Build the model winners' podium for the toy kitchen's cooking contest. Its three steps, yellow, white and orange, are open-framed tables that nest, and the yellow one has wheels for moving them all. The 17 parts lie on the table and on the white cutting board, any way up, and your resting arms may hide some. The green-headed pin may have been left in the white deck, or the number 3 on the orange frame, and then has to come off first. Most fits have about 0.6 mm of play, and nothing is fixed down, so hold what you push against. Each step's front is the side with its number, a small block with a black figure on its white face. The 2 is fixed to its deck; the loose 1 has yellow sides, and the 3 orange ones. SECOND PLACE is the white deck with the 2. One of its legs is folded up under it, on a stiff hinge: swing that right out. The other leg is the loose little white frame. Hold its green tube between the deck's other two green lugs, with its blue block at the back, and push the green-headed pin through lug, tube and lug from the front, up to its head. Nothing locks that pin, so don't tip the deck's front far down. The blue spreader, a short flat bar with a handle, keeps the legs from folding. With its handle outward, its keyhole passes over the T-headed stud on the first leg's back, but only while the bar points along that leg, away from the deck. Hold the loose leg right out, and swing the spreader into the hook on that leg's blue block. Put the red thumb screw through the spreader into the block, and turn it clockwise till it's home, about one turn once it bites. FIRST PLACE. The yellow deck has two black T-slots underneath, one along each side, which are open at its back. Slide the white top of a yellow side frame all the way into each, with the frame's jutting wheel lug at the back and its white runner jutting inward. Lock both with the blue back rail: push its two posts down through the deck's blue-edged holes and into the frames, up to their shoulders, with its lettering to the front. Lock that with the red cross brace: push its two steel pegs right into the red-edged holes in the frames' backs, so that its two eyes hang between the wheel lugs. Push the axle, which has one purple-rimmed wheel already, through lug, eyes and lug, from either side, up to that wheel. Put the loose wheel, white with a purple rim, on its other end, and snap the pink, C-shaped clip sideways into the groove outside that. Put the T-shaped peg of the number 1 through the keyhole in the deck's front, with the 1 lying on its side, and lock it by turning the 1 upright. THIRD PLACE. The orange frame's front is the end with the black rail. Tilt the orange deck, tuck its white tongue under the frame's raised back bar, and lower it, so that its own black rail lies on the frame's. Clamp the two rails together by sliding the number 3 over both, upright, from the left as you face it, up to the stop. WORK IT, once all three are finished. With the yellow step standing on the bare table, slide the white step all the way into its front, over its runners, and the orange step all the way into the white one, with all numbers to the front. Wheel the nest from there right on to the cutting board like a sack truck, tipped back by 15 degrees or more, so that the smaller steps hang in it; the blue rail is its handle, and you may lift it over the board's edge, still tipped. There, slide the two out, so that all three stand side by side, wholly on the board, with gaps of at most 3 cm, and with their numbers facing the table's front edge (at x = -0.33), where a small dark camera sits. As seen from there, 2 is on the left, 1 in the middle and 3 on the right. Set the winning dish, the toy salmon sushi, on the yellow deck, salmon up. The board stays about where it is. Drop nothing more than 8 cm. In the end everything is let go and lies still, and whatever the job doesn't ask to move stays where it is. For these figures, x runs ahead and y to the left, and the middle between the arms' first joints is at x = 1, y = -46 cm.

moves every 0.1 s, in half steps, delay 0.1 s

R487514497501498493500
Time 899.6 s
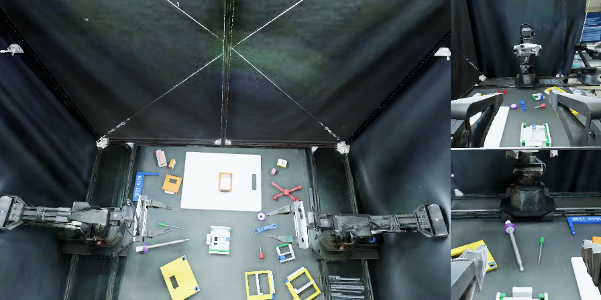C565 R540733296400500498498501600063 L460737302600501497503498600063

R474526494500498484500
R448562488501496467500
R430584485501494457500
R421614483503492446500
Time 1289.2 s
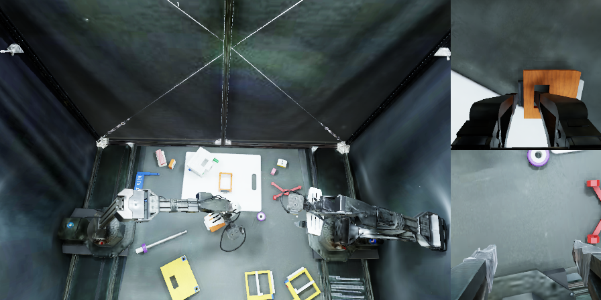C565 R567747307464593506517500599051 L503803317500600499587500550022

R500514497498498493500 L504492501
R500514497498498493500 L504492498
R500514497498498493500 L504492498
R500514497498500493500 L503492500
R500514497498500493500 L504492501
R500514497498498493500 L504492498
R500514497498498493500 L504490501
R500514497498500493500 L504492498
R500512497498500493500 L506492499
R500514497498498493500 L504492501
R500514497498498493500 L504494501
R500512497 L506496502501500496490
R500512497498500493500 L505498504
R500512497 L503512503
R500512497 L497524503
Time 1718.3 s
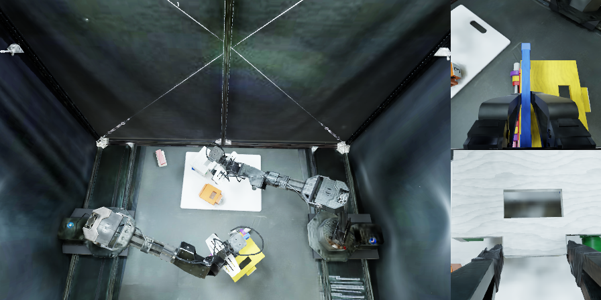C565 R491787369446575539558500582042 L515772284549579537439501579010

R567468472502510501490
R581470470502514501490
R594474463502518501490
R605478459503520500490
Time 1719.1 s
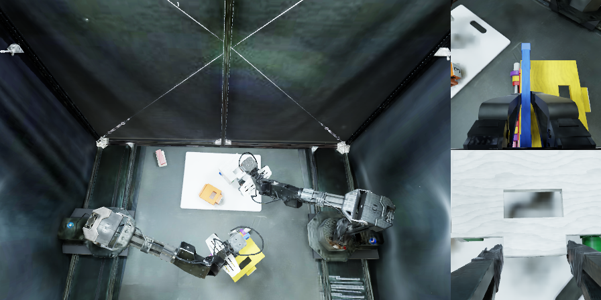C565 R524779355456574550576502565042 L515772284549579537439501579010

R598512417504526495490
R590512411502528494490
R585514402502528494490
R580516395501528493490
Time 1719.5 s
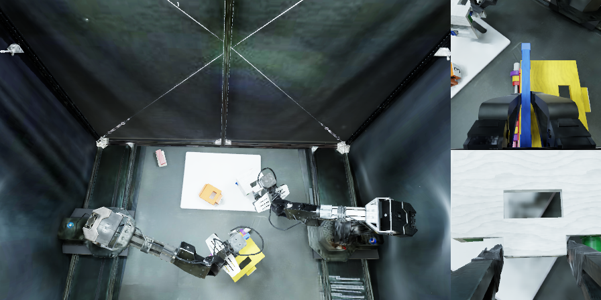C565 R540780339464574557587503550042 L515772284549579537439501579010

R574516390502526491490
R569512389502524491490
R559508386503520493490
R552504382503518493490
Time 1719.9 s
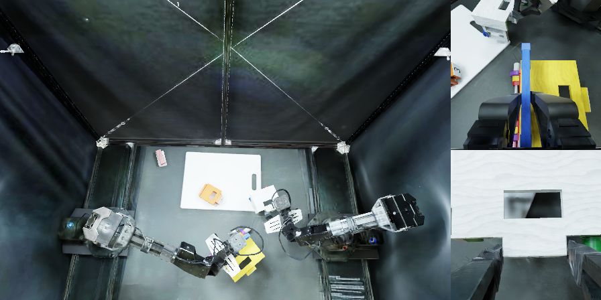C565 R550781321473576560593504537042 L515772284549579537439501579010

R552506382506514492490
R550506381505510494490
R553508381506504492490
R551506379507500495490
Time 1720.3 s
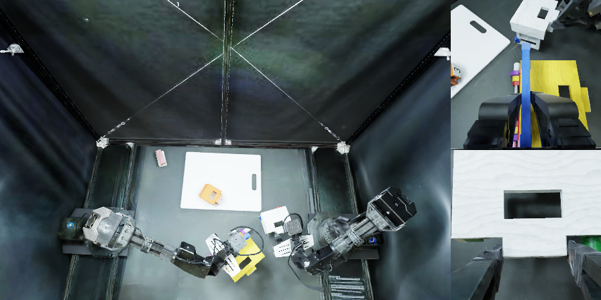C565 R561782297480577561596503528042 L515772284549579537439501579010

R547506378507496495490
R543508378507492495490
R531508376507490495490
R524508375507486498490
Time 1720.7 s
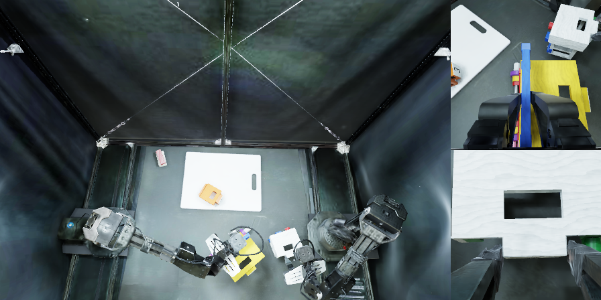C565 R568783278479577560595502531042 L515772284549579537439501579010

R504508374508480499490
R489508377508476499490
R467510385508476499490
R453512395507474501490
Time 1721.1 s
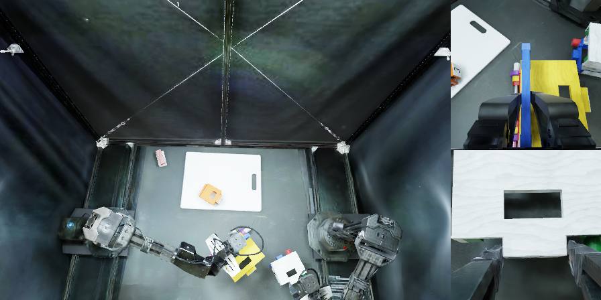C565 R570784255473577558591501541042 L515772284549579537439501579010

R436514420506478502490
R424516441506480502490
R418516465506484502490
R417516485506488502490
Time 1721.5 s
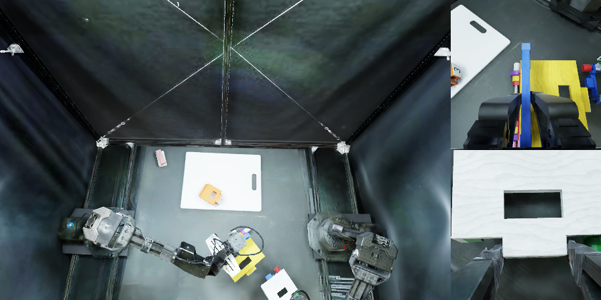C565 R559786238464577553583500556042 L515772284549579537439501579010

R429514499504492501490
R439514505504494501490
R458516517507496501490
R473520527510498500490
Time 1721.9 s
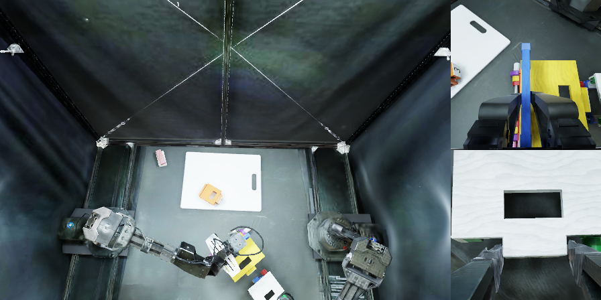C565 R550788237461577551580500560042 L515772284549579537439501579010

R484516526510500500490
R489514527508500499490
R492510519508500499490
R493508515508502499490
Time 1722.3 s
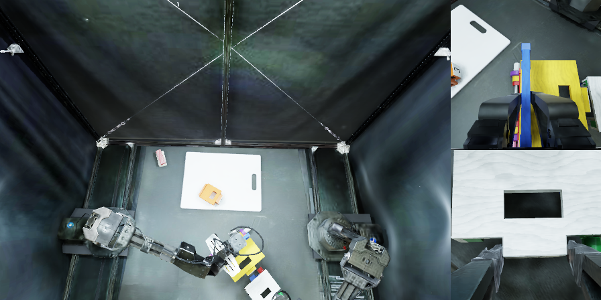C565 R547790239460576551579500561042 L515772284549579537439501579010

R494502511506502499490
R497500507504502501490
R497500507
R495500506
R497502507
R494500508
R495500506
R497502507
R497500507
R497502507
R495502509
R495500509
R497500507
R497502507
R495502509
R495504516507502501490
R492508522507502501490
R491510524508502499490
R487510526507502501490
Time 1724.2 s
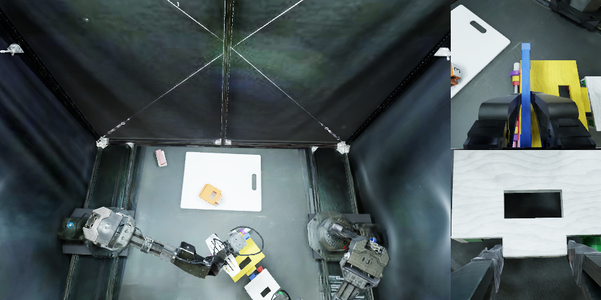C565 R547791239460576552579499562042 L515772284549579537439501579010

R484506523507500501490
R485502521506500502490
R486502520
R488502518
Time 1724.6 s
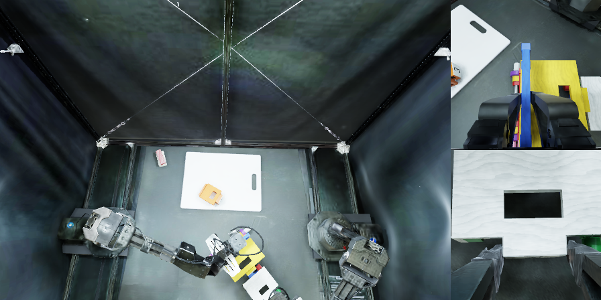C565 R545791241460575552579499562042 L515772284549579537439501579010

R491500518
R493498515
R494498511
R495500506
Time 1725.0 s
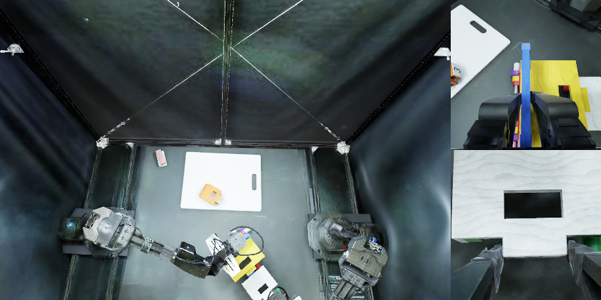C565 R545792242460575552579499562042 L515772284549579537439501579010

R495500506
R494500508
R493498505
R495500506
R496500505
R495500503
R493500505
R493500505
R495500503
R495500503
R495502503
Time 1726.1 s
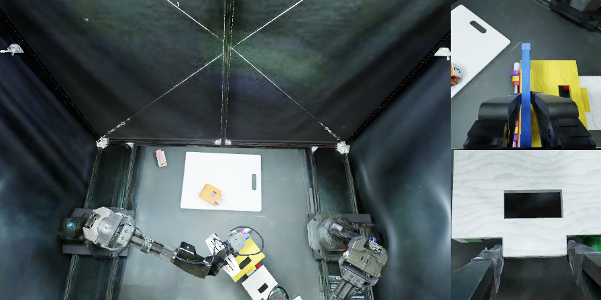C565 R545791242460575553579499562042 L515772284549579537439501579010

R496502502
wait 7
R501500506
R500500513500498500490
R497500516
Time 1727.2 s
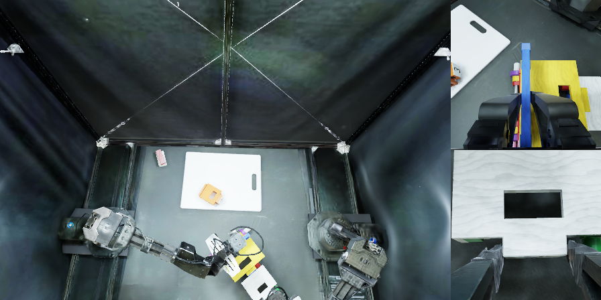C565 R544792243460574554579498561042 L515772284549579537439501579010

R496500517
R494498521
R492498519
R492498519
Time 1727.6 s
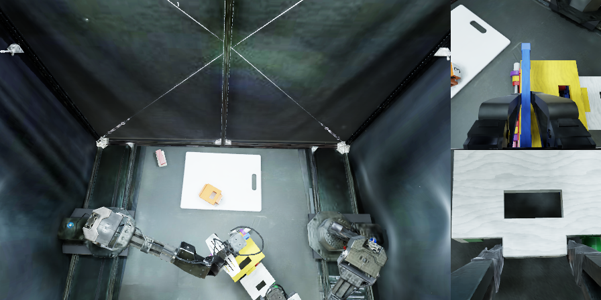C565 R543792245459574554579498562042 L515772284549579537439501579010

R491496521
R491496521
R491498521
R491498521
